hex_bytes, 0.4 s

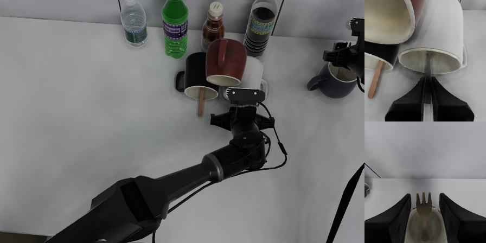R 387 836 546, 4 67 75, 100 1 -6, 45. L 138 927 432, 2 69 73, 100 2 -5, 8. Camera 948, 0 92 40, 100 0 0

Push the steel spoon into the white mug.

8008008008008008008AD7F480080A8008008008F0
